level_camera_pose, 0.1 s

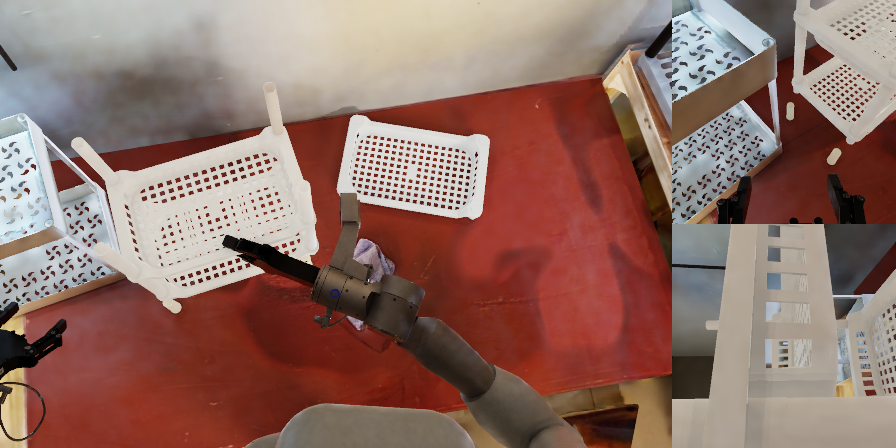R -155 829 241, -93 0 37, 0 100 0, 23. L -434 831 131, 26 60 76, 95 0 -32, 70. Camera 1084, 0 95 32, 100 0 0
R461707310407500537500600500023 L391708283526560576595500468070

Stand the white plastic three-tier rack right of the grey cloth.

R462708310407500537500600500000
